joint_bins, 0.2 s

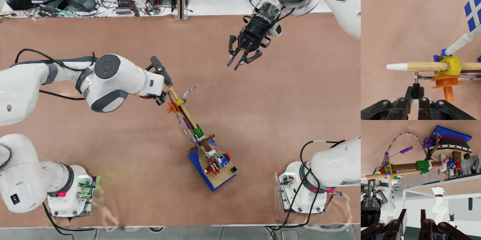R joints 0 13 19 -104 48 76 49, 371 -178 374, -73 56 -40, -60 -80 -2, 22. L joints -62 -13 8 -146 5 158 2, 313 95 257, 24 -32 -92, -86 -51 -5, 10. Camera -85 18 1042, 34 0 -94, -1 -100 -1

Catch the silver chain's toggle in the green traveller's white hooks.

128 128 128 128 128 128 128 64 130 131 127 128 131 130 125 0
